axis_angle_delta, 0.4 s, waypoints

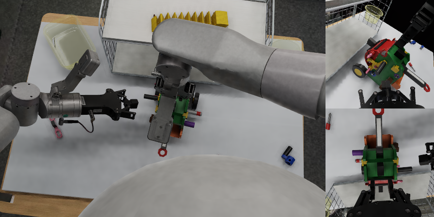R 419 42 166, 5 0 -100, 11 99 0, 25. L 403 140 114, 26 -88 -41, -80 -43 42, 0. Camera 96 34 1021, 32 4 -95, 11 -99 0

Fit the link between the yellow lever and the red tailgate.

right position: -1.4 0.2 -0.7; rotation: 0.05 0.98 -0.17 3.3; gripper: 2.6
left position: 0.0 0.0 0.0
